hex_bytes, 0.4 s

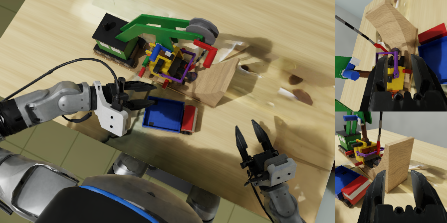R 172 569 87, -34 2 94, 94 -3 34, 34. L -37 557 158, 91 39 17, -14 65 -75, 31. Camera 712, 0 98 21, 100 0 0

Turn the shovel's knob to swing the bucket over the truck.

8008008008008008009948BA63B8039D4877AF99DB
